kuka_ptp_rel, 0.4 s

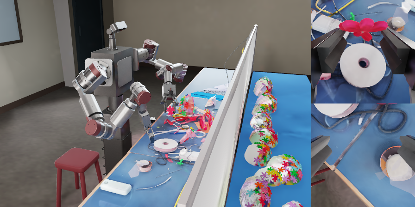R joints 134 -48 -87 -101 77 125 6, 321 -322 157, 5 38 -93, 64 -72 -26, 77. L joints 20 74 -6 -108 -31 51 -63, 359 -70 225, 29 -76 -58, -88 -45 16, 41. Camera 842 -1681 888, -32 88 -34, 94 34 0

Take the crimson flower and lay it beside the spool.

R: GRIP(77.3)
L: PTP_REL {A1 -0.65, A2 2.24, A3 4.04, A4 1.40, A5 5.03, A6 -6.68, A7 6.94}
L: GRIP(27.7)
